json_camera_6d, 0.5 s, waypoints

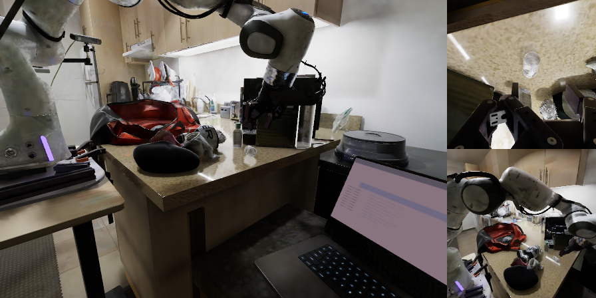R 122 -78 754, -20 71 67, -92 10 -38, 62. Camera 247, 0 -96 -27
{"arm": {"position": [0.122, -0.078, 0.754], "rotation": [0.340, 0.693, -0.635, -0.919, 0.103, -0.380], "gripper": 0.062}}

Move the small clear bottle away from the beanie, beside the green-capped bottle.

{"done": true}
